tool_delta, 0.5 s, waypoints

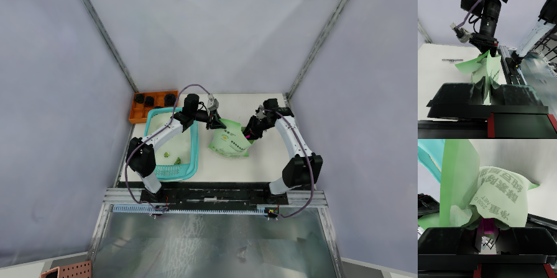R 161 752 431, -60 79 17, 74 62 -27, 21. L 58 690 464, 98 14 -15, -13 -16 -98, 10. Camera 970, -3 87 49, 100 3 0

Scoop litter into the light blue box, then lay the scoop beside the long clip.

R503502504507500413479 L501494506502500504490
